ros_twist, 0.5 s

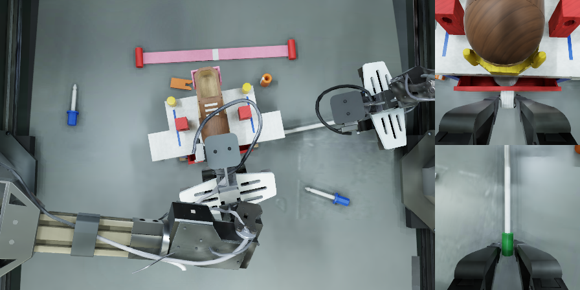R 125 -270 33, -9 24 -97, 98 19 -5, 15. L 30 -10 76, 50 11 -86, 21 -98 0, 16. Camera 24 -4 714, 7 0 -100, 0 -100 -1

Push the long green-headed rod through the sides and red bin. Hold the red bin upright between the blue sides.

right_twist: {linear: {x: -0.001, y: 0.001, z: 0.000}, angular: {x: 0.00, y: 0.00, z: 0.00}}
right_gripper: {position: 0.000}
left_twist: {linear: {x: 0.011, y: 0.004, z: 0.000}, angular: {x: 0.00, y: 0.00, z: 0.00}}
left_gripper: {position: 0.000}
